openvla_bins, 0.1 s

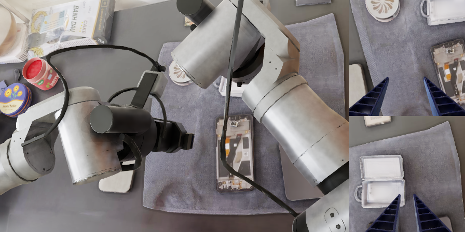R 180 -81 721, 41 -1 91, 91 7 -41, 27. L 3 36 750, 45 0 89, 88 16 -44, 68. Camera 709, -37 -35 -86

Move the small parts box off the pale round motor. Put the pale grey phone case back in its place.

127 128 128 128 128 128 65 117 132 131 127 128 123 205
